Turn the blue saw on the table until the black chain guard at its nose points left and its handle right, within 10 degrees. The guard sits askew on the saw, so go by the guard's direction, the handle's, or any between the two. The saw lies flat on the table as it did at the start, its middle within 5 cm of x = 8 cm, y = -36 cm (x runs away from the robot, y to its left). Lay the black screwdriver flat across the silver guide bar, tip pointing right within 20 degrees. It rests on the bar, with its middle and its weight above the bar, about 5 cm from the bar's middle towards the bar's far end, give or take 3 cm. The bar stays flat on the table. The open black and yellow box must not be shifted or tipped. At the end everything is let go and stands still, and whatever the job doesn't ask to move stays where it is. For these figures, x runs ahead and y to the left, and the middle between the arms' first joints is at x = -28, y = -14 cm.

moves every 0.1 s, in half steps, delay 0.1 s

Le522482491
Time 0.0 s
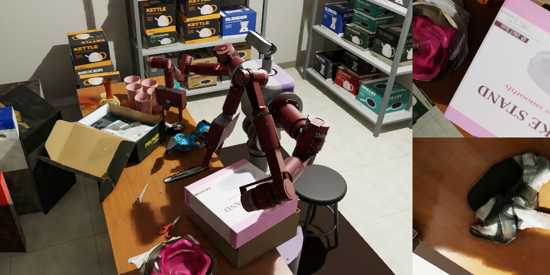C534 R457785716504600497413505549092e468760792 L505711531471595494538518591092e556701478

Le546464485
Le555458484
Le554456488
Le555454490
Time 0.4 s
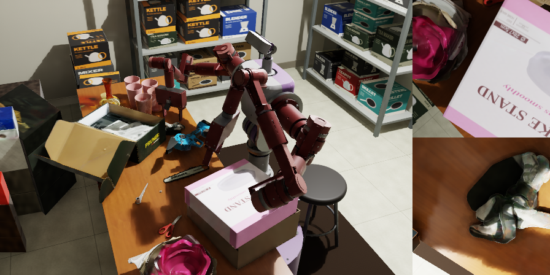C534 R457785716504600497413505549092e468760792 L505711531471595494538517591092e563695476

Le553454494
Le563446496
Le569442498
Le572438501
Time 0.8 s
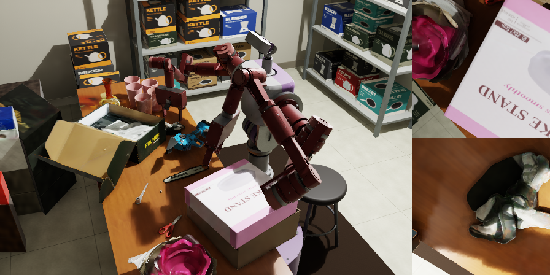C534 R457785716504600497413505549092e468760792 L505711531471595493538519591092e572686476

Le574436506
Le575434511
Le574434514
Le572434518
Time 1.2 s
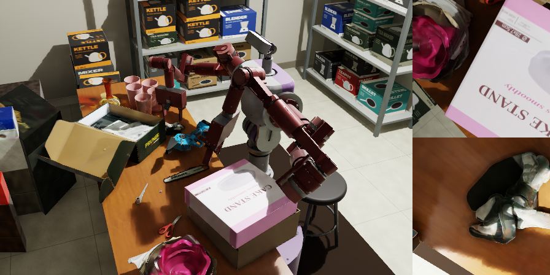C534 R457785716503600497413505549092e468760792 L505711531471595492538519590092e582676477

Le573432523
Le571432528
Le569432532
Le556446527
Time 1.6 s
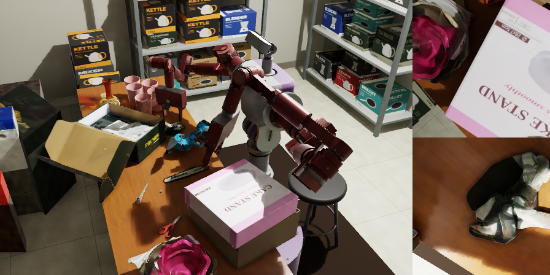C534 R457785716503600497413505549092e468760792 L505711532471595493538519590092e591667480

hold
hold
hold
hold
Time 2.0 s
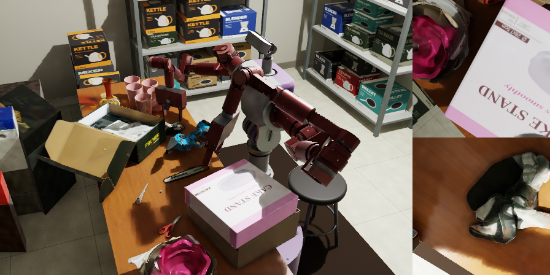C534 R457785716503600497413505549092e468760792 L505710531470595493538518591092e595663482

hold
hold
hold
hold
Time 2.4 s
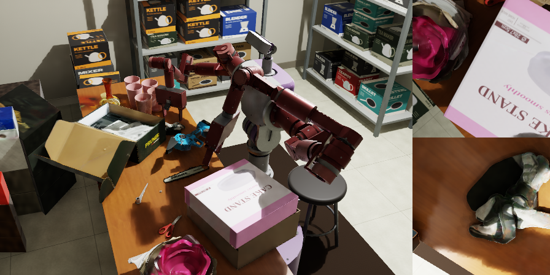C534 R457785716503600497413505549092e468760792 L505711531471595493538518591092e596662483

hold
hold
R514500490500502496482 L500508511499506497468
R528500481499506491482 L499518521498512495468
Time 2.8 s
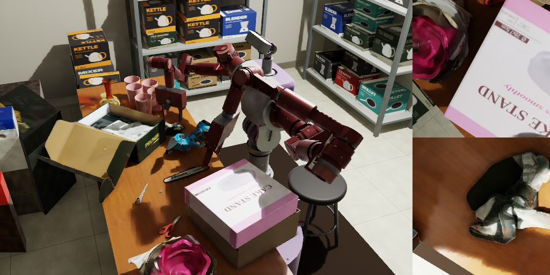C534 R458785715504600496414506550081e468761790 L505711532471595494539518590073e595661483

R557504461497510486494 L497536542496524492487
R581508447496514482500 L495550560496532488500
R590512441498514482500 L496562575495540483500e429492514
R590514441499514485500e486522452 L497570584494546483500e415496518
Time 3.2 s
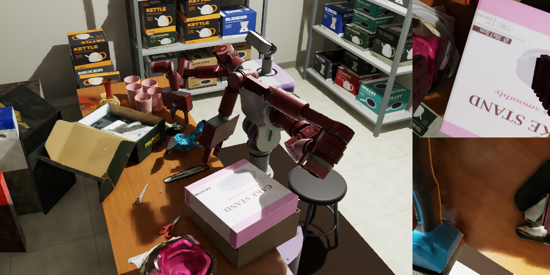C534 R473786705515599493421516559076e466765783 L504721544478597497560517578062e586659486

R565514458500510489500e491510473 L496574586495550483500
R537514475500506496500 L496572586497550484500
R517508489 L497572584498552482500
R505502498 L495572583499556485500
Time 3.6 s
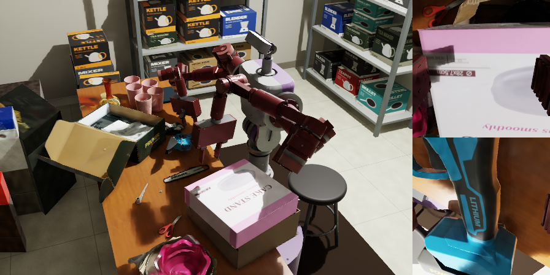C534 R483789699520598492425520563076e464768778 L504736562489599500587509548061e568659491

L495570583501556485500e400528529
L496568580501558485500e398538533
L497568578505562487500
L497566578506562489500
